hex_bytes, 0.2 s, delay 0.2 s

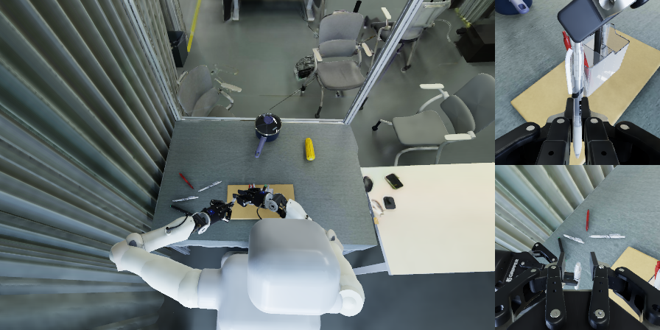R -63 1021 389, -81 46 36, 57 49 66, 37. L -99 1082 356, 59 58 56, 68 1 -73, 10. Camera 1259, -1 88 47, 100 2 0

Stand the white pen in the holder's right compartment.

8008008008008008009168428007FE800800800FFF
